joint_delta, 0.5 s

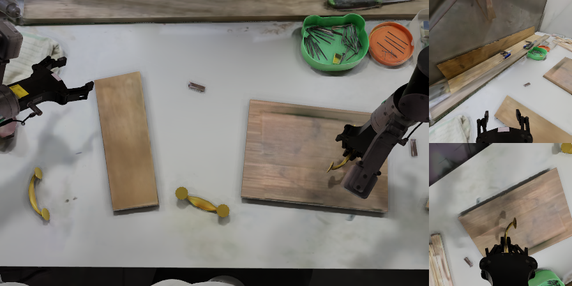R joints 87 33 -111 -80 2 -33 67, 401 -135 67, -19 11 -98, 23 97 6, 8. L joints 24 27 -45 -111 -2 37 -66, 360 427 147, 74 -31 -59, -40 -92 -2, 71. Camera 141 43 866, 24 11 -97, 32 -95 -3

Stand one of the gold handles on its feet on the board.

R543475442513616686538492
